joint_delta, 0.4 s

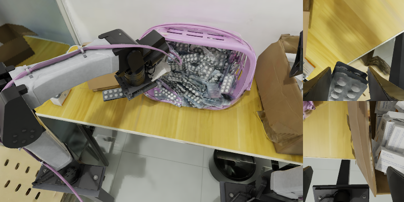R joints -12 85 110 -87 -4 -9, 276 -359 313, 47 -2 -88, -3 -100 0, 87. L joints -44 92 84 -69 -17 11, 255 144 180, 37 6 -93, -73 -60 -33, 43. Camera -121 17 716, 54 7 -84, 12 -99 0

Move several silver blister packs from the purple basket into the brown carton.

L585478529465437450457
